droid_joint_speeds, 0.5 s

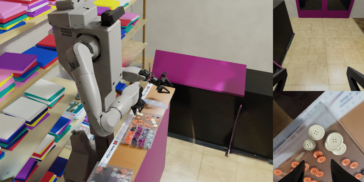R joints -41 -35 89 119 46 -35 85, 276 12 45, -1 2 -100, 64 77 1, 40. L joints -30 3 2 -126 4 27 0, 451 240 143, 93 -1 -36, 0 -100 1, 89. Camera 808 -1447 1294, -28 77 -56, 94 34 0

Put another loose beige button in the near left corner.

[-0.10, 0.01, -0.10, -0.20, -0.20, -0.04, -0.08, 0.55, 0.00, 0.00, 0.00, 0.00, 0.00, 0.00, 0.00, 0.01]
